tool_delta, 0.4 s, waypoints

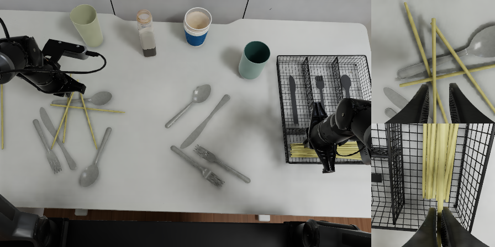R 324 761 217, -3 100 4, 6 4 -100, 3. L -301 759 356, 4 99 9, 97 -1 -26, 18. Camera 845, 2 94 33, 100 -2 0

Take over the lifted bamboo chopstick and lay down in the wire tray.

R517505502496503506497 L501496504502501501499
